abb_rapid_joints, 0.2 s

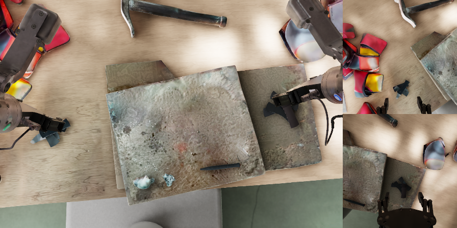R joints 28 75 -41 -121 116 68 -44, 334 -283 124, 19 8 -98, 42 -91 0, 71. L joints -36 64 54 -131 -139 55 79, 294 183 125, 19 -9 -98, -43 -90 0, 71. Camera 151 -7 857, 19 -6 -98, -2 -100 6
T_ROB_R: MoveAbsJ [28.2,75.3,-41.1,-120.7,115.6,68.1,-44.2], vmax, fine, tool0;
T_ROB_R: g_MoveTo 70.6;
T_ROB_L: MoveAbsJ [-36.4,63.5,53.8,-131.1,-139.2,54.7,79.0], vmax, fine, tool0;
T_ROB_L: g_MoveTo 70.6;

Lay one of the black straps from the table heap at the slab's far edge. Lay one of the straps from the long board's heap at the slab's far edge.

T_ROB_R: MoveAbsJ [29.7,75.5,-42.6,-120.6,115.1,68.2,-43.5], vmax, fine, tool0;
T_ROB_R: g_MoveTo 66.8;
T_ROB_L: MoveAbsJ [-36.4,63.3,53.9,-130.9,-139.1,55.0,79.0], vmax, fine, tool0;
T_ROB_L: g_MoveTo 66.0;
